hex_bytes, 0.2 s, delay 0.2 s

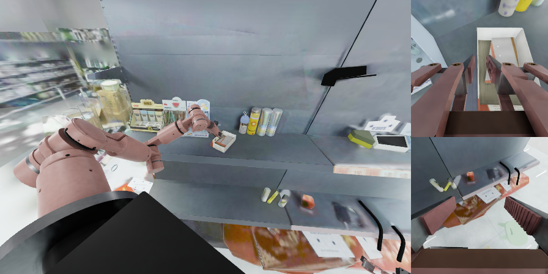R 684 745 156, 39 69 61, 83 3 -56, 81. L 78 500 715, 38 76 52, 81 0 -59, 21. Base. Head 34 34. Camera 529, 0 58 82, 100 0 0

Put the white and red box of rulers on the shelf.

8008008008008008000007F17F581480F7F17FBFFD800800800800800
